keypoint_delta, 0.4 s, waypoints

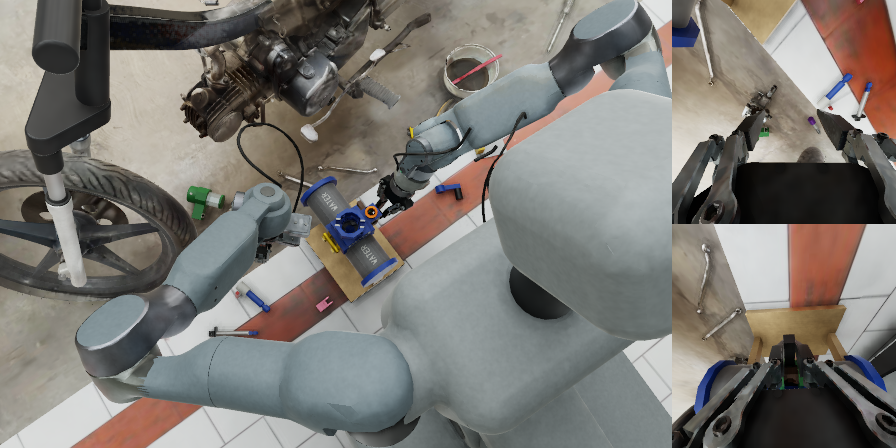R 104 1261 350, -32 91 -25, 58 -2 -81, 16. L -172 1228 274, -15 99 3, -11 1 -99, 71. Camera 1376, 0 97 25, 100 0 0

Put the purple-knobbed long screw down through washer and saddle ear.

R500500500509500487491500513 L424604462480486472407481475
